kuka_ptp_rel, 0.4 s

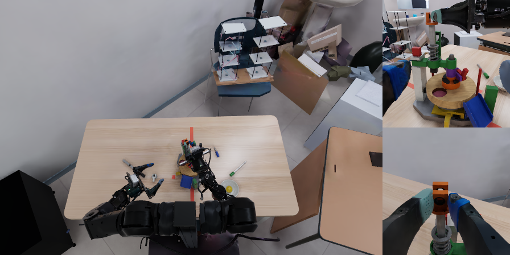R joints 6 13 -35 93 13 -12 -2, 371 11 253, 91 41 -4, 41 -91 -1, 16. L joints -4 -59 51 72 -24 -27 -71, 243 152 222, 54 -82 19, -84 -54 1, 83. Camera -131 -18 1224, 52 1 -86, -2 -100 -2

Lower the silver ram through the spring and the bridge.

R: PTP_REL {A1 -0.65, A2 0.40, A3 0.09, A4 0.17, A5 0.09, A6 0.08, A7 0.60}
R: GRIP(0.0)
L: GRIP(83.2)
